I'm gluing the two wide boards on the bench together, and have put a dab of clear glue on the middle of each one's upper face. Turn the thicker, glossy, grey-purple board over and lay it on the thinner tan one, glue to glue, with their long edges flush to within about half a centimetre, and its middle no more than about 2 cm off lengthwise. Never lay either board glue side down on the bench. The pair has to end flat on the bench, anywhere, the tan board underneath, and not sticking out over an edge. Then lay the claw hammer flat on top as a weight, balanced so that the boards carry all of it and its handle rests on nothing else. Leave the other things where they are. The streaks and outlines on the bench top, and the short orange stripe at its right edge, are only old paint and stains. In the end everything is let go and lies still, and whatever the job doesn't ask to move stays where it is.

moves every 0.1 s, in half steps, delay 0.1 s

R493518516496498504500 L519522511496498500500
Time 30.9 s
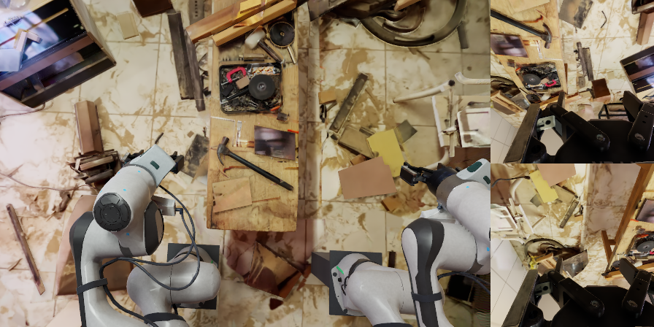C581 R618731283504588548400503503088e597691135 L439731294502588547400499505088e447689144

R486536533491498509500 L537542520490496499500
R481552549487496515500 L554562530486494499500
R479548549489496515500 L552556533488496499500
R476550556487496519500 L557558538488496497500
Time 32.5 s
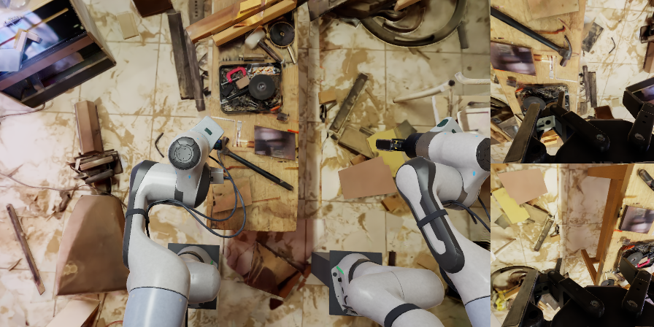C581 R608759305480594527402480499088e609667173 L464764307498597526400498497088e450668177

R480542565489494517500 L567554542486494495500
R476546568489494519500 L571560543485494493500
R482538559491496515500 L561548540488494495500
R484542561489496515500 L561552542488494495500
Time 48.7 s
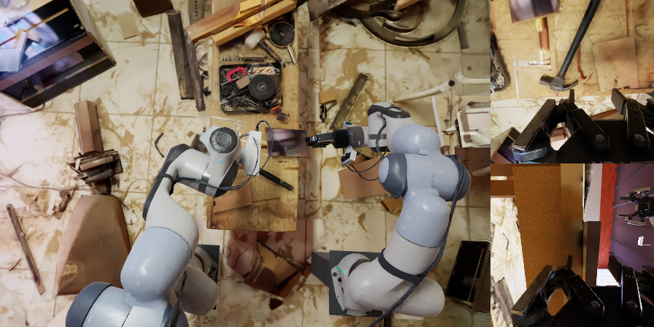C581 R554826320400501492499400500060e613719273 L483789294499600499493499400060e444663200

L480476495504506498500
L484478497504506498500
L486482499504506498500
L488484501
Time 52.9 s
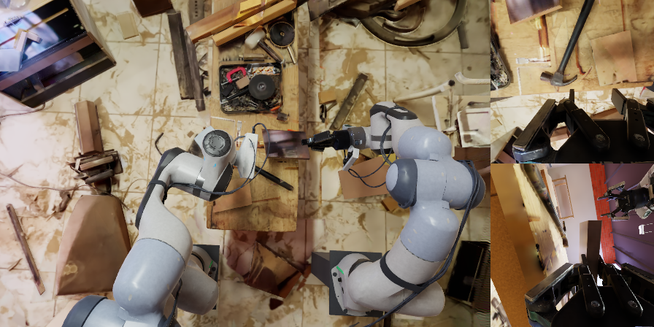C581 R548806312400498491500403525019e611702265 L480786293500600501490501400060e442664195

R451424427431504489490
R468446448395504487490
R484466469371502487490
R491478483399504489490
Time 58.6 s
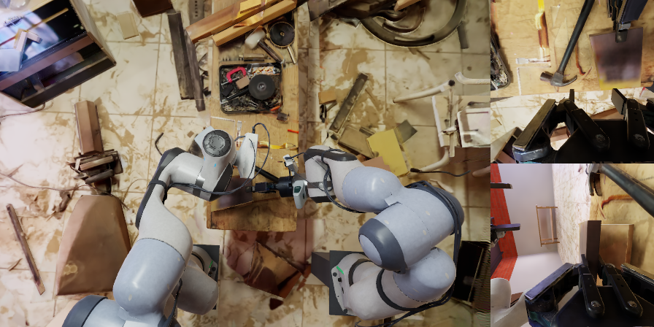C581 R499811273405530496530595499019e583679242 L481786293500600500490500400060e442664195

R502494498
R500494496
R502494496
R502496496
R502498496
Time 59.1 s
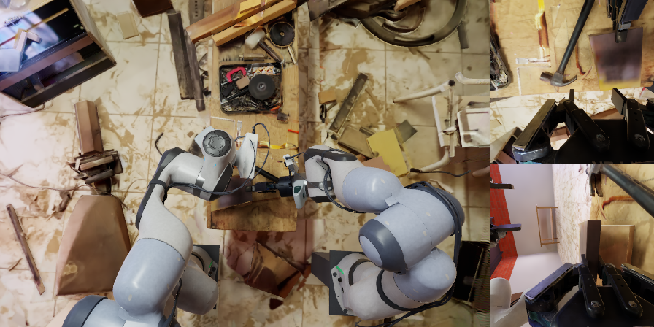C581 R499811273405530496530595500019e583679242 L481786293500600500490500400060e442664195

hold
hold
hold
hold
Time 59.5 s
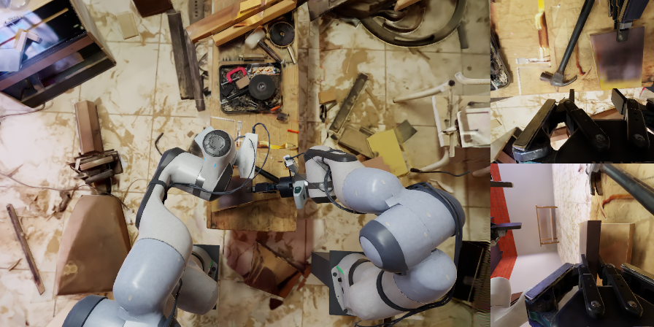C581 R499811272405531496531595500019e583679241 L481786293500600500490500400060e442664195

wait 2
R500504498500504500490
R500508494
R499510490500504500490
R499510490
R498510494
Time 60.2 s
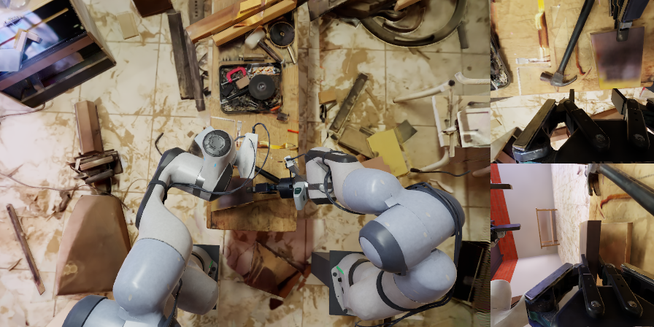C581 R499811272405531498531595498019e583679241 L481786293500600500490500400060e442664195

R498508496
R498508498
R498508498
R498508498
R498508498
R498508498
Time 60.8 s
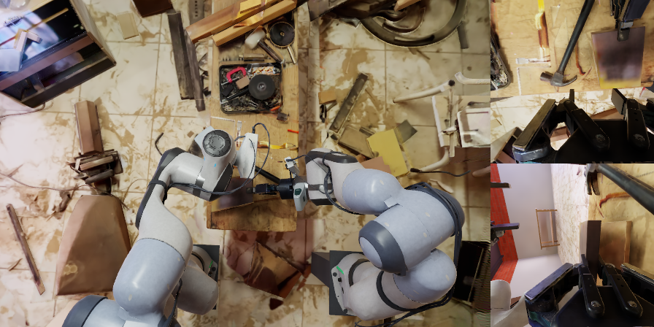C581 R499812271405531498531595498019e583679241 L481786293500600500490500400060e442664195

R498508498
R496506498
R496506498
R496506498
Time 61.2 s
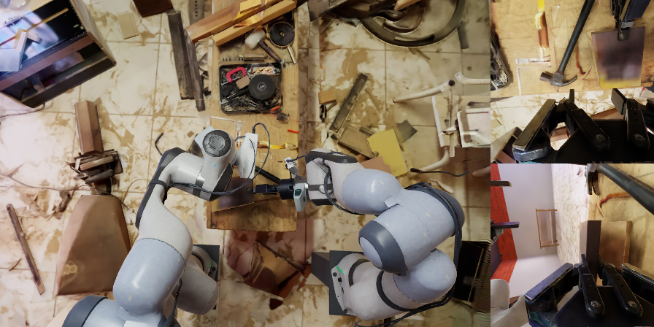C581 R499812271405531498531595499019e583679241 L481786293500600500490500400060e442664195

R496506498
R496504500
R496502500
R496500504
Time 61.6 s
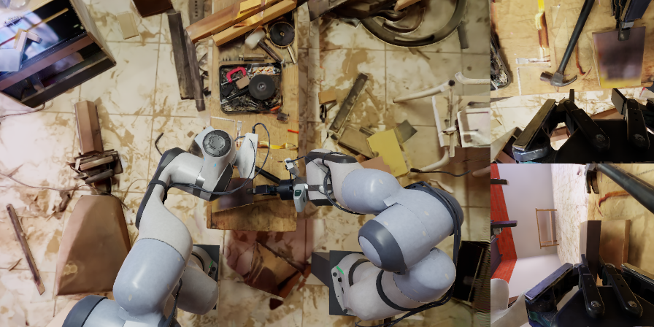C581 R499813271405531498531595499019e582679242 L481786293500600500490500400060e442664195

R496500506
R498500506
R498500506
R498500504
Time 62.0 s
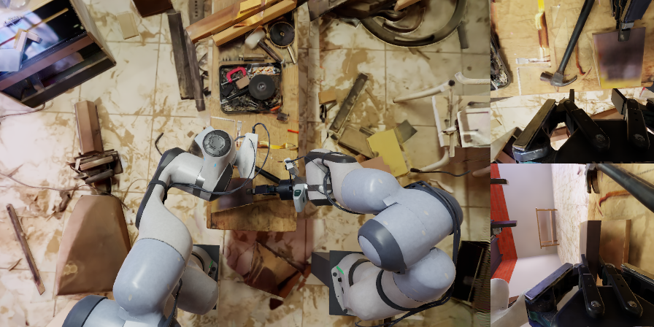C581 R499813271405531498531595499019e582679242 L481786293500600500490500400060e442664195

hold
hold
hold
hold
R502500500500502500540 L500500500500500500494
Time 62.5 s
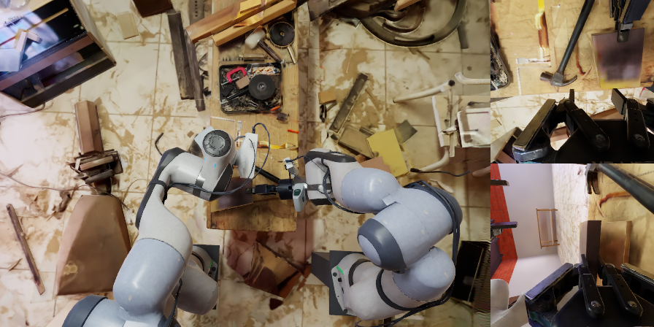C581 R499813271405530498530595499019e582679242 L481786293500600500490500400060e442664195

R502500500500502500540 L500500500500500500494
R502500500500500500540 L500500500500500500494
R504500500500500498540
R504502500500500498540
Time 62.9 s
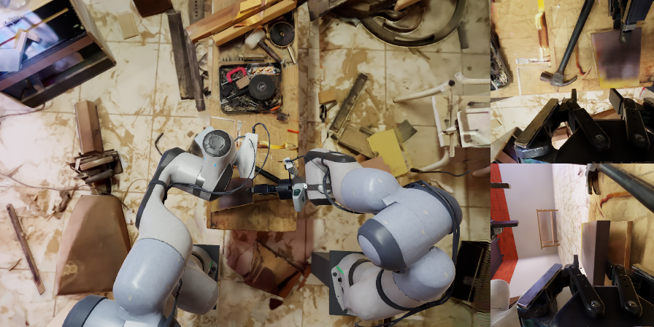C581 R498812271405530498530595499049e582679242 L481786293500600500490500400054e442664195

R504502500500500498533
R504502498500500498519
R504502498500500498507
R504502498
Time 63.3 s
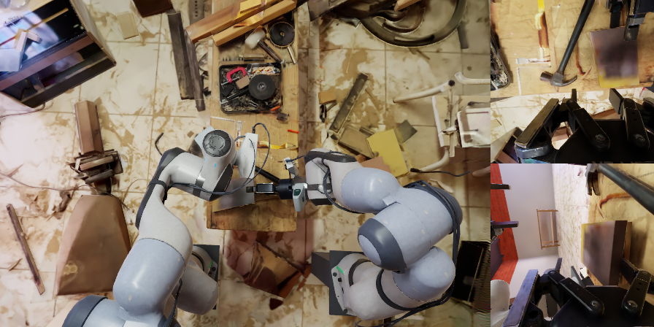C581 R498812272405530498530595499088e582679242 L481786293500600500490500400054e442664195

R502502498
R502502498
R502500496
hold
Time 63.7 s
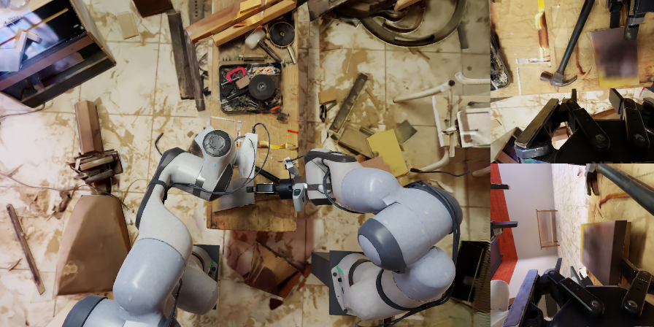C581 R499813272405531498531595499088e582679242 L481786293500600500490500400054e442664195

hold
hold
R508498497 L505526516500512500500
R514498499 L510552531500524500500
R516498499 L510552531498524502500
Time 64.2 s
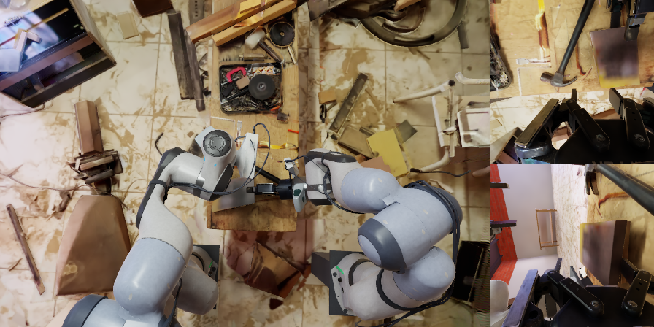C581 R499813271405531498531595498088e582679242 L481787293501600501488501401054e442663197

R524492500 L509568540498528502500
R532488500 L509574547498534502500
R530486498 L505558544498528500500
R542462495 L505564548498532500500
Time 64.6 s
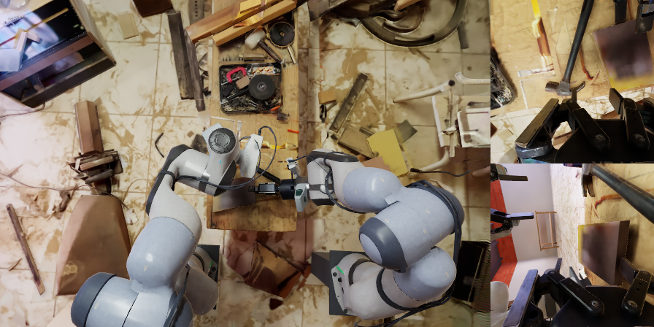C581 R501814272405531500531595497088e584679242 L483797298500600501474501404054e448663208

R552438493502494502500 L507568552498534500500
R545438491502494502500 L509554544500530500500
R554422492 L509556542498528500500
R557414488 L509554540498528500500
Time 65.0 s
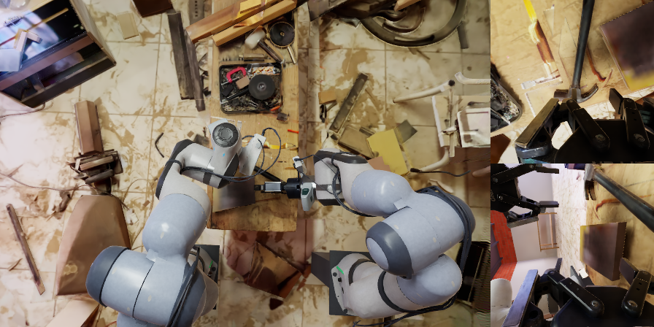C581 R507808273405531501531595499088e587675237 L484806303499600500460500408054e453665220

R563406488498494502500 L509556544500528498500
R571402487 L504552534500520498500
R575404487 L502546524500514498500
R577406487 L499540514500508500500
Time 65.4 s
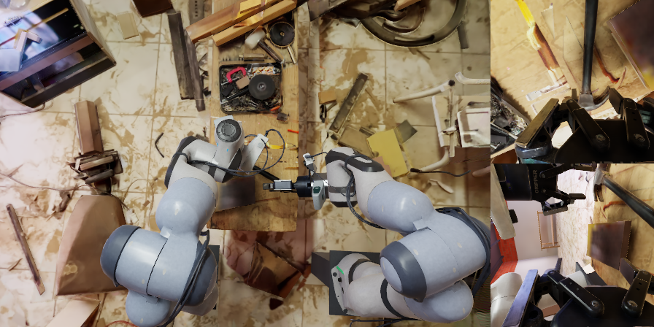C581 R514799273405531500531595499088e591670227 L486813307499600500452500413054e457667228

R561426486 L497526510
R565432486 L499524508
R571436483 L497522508
R579436487 L496526506
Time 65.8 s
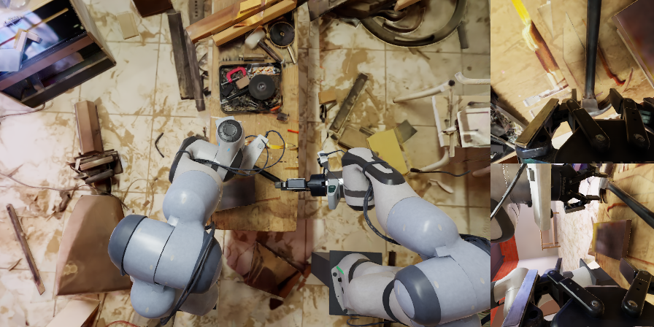C581 R524789273405531500531595500088e596665214 L486818308499600500450499413054e459669233

R565446490 L496522506
R561454490 L498522506
R555462486 L498522506
R551468485 L498520506
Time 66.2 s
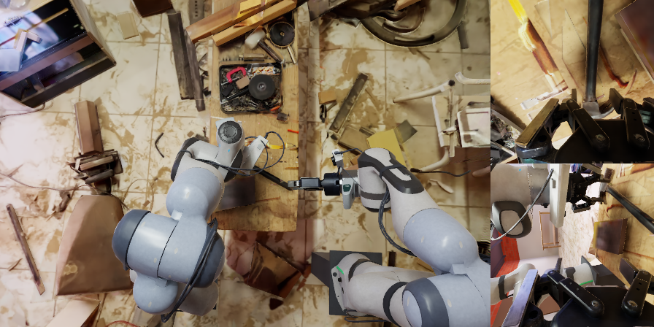C581 R533784274405531500531595500088e598664208 L486821308499600500450499413054e460670235

R547472487 L498518506
R541474489 L498516506
R531476488 L500510506
R521480489 L500512506
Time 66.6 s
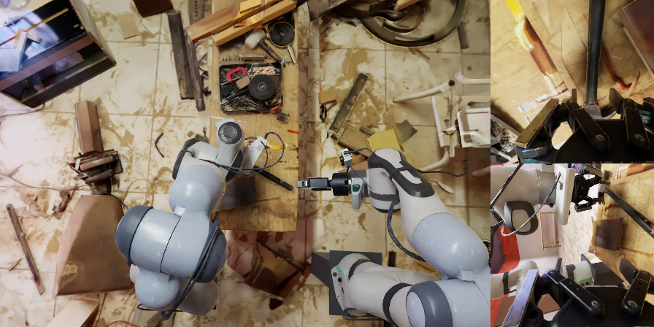C581 R539782274405530500530595500088e600663205 L486823308499600500450499413054e461671237

R513482487 L500516506
R511484487496496500500 L500520506
R509484487496496500500 L500518504
R509484487 L500518504
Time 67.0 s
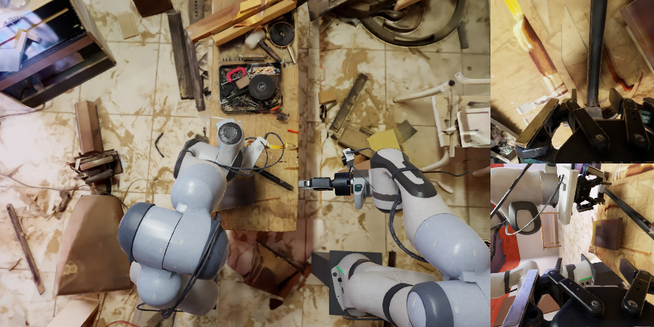C581 R540782273405530500530595499088e600663205 L486825308499600500450499413054e462672238

R507484489 L498518506
R506488494 L498512506
R502494496 L498508506
L498504506
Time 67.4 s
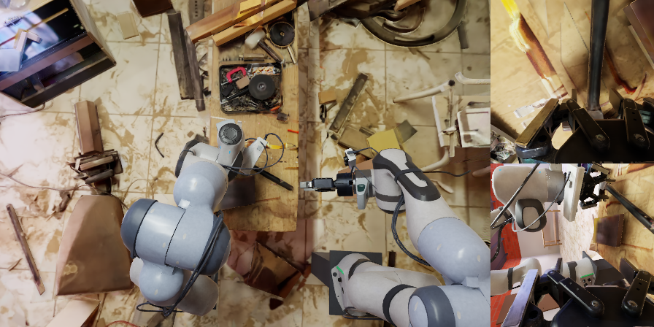C581 R541779272405530499530595499088e600663202 L486827308499600500450499413054e463673240

L498502504
L498502504
hold
hold
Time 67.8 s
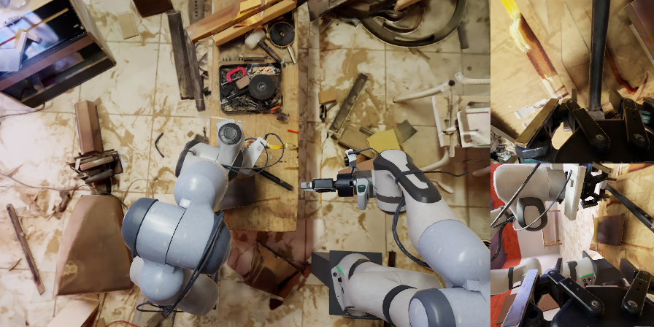C581 R541779272405530499530595499088e600663201 L486827309499600500449500414054e463673240

hold
hold
hold
hold
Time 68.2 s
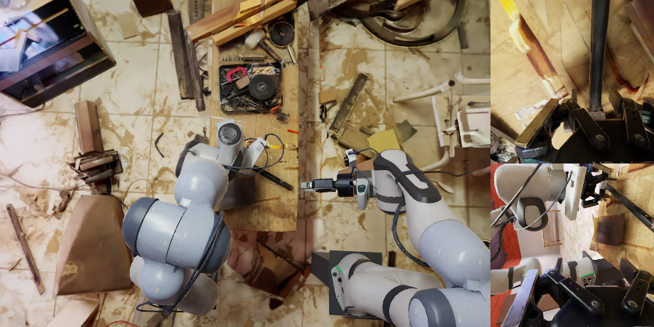C581 R541779272405530499530595499088e600663201 L486828309500600500449500414054e463673241

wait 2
R500504502
R500504504
R500504504
R500504504
R500504504
R500502504
R500502504
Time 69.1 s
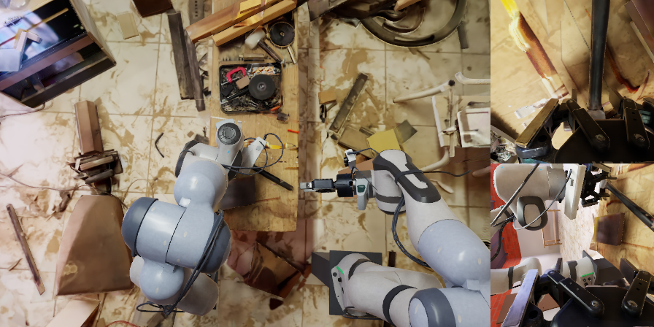C581 R541779272405530498530595498088e600663202 L485828309500600500449500414054e463673241

hold
hold
hold
hold
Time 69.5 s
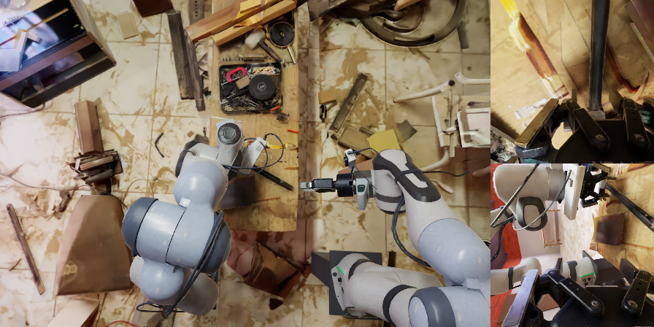C581 R541780272405530498530595498088e600663202 L485828309500600500449500414054e463673241

hold
hold
hold
L500498500500500500460
L500498500500500500460
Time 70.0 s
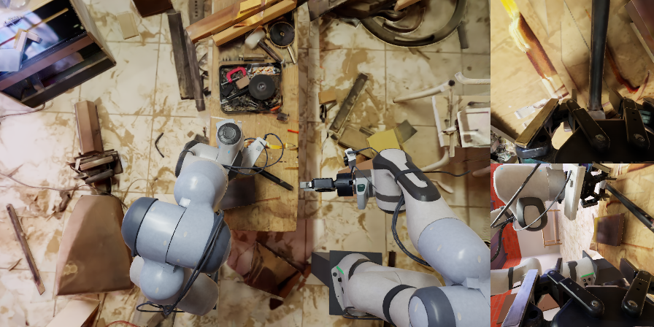C581 R541780272405530498530595498088e600663202 L485828309500600500449500414054e463673241

L500498500500500500460
L500498500500500500463
L500496500500500500477
L500492498500500500477
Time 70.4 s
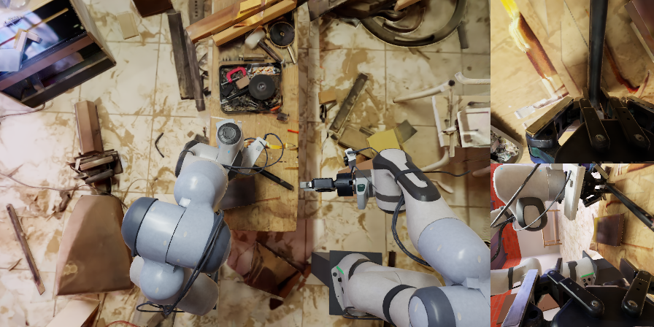C581 R541780272405530498530595498088e600663202 L485828309500600500449500414023e463673240

L500492498500500500477
L500492498
L500492498
L500492498
L500492498
L500478498
L500462498
L502422494500498500490
L502382494
L506382468502484498490
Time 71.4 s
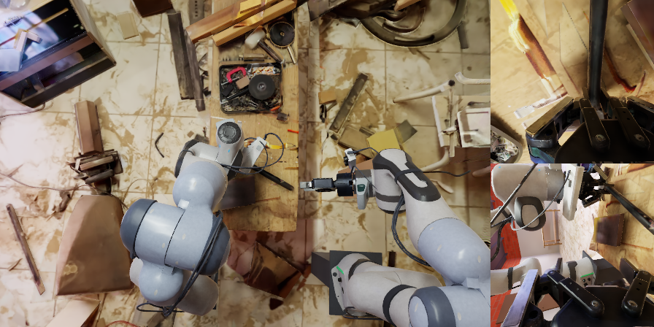C581 R541780272405530498530595499088e600663202 L485825308499600499449498414023e462672238

L508396439504470500490
L506430433504470500490
L508458411504466502490
L510474403504464502490
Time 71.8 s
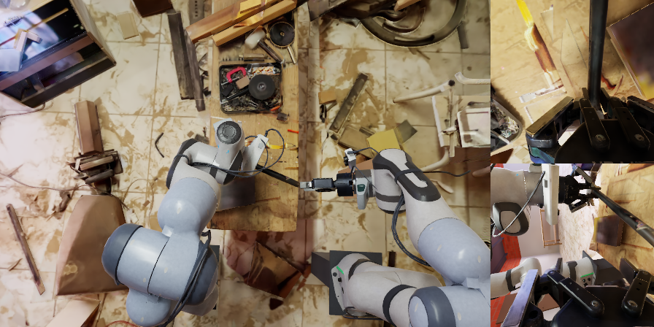C581 R541780272405530498530595499088e600663202 L487813302501600498461499408023e456666226

L509480421504468502490
L511478419506466500490
L512474417506462500490
L512474433508468499490
